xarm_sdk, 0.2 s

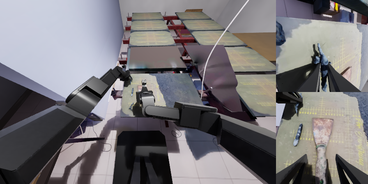R 490 -11 79, 62 5 -79, 7 -100 -1, 58. L 691 91 21, 20 -57 -79, -7 -82 57, 12. Base. Camera 217 23 573, 52 1 -86, -1 -100 -2
right.set_servo_cartesian([490.2, -11.0, 78.6, -179.5, -38.3, 3.8])
right.set_gripper_position(497)
left.set_servo_cartesian([690.5, 91.3, 20.8, 144.2, -11.8, 3.6])
left.set_gripper_position(105)
base.move(0.0, 0.0, 0.0)

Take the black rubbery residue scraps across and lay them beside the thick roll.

right.set_servo_cartesian([489.7, -11.6, 77.2, -179.6, -38.1, 3.8])
right.set_gripper_position(509)
left.set_servo_cartesian([691.7, 90.7, 22.1, 144.2, -11.9, 3.5])
left.set_gripper_position(54)
